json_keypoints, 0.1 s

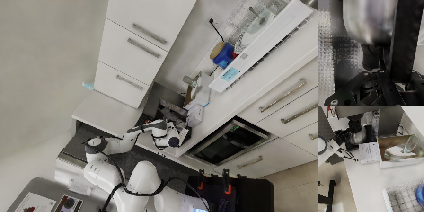R 516 382 168, 60 79 -12, -80 60 0, 24. Camera 0 -766 542, 49 86 -16, 30 -34 -89
{"arm": {"points": [444.3, 286.8, 183.0, 533.7, 368.4, 168.1, 498.6, 395.0, 168.0]}}

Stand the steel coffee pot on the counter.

{"arm": {"points": [445.3, 286.6, 189.8, 525.3, 376.0, 178.9, 509.3, 388.0, 179.0]}}
